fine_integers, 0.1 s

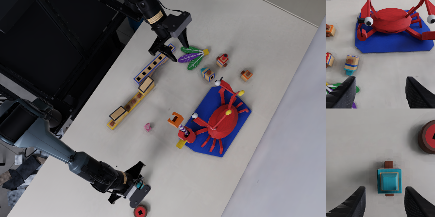R 419 -324 82, 33 1 -94, -11 -99 -5, 42. L 307 124 253, 69 -7 -72, -10 -100 1, 59. Camera 453 -195 964, -12 18 -98, 84 55 0
41931,-32441,8199,-30640,1787,-5278,4182,30717,12400,25276,28681,-1318,11588,5888

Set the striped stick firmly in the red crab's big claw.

42467,-30758,9905,-29649,3080,-5626,0,32299,8802,25676,28735,-892,12053,6036
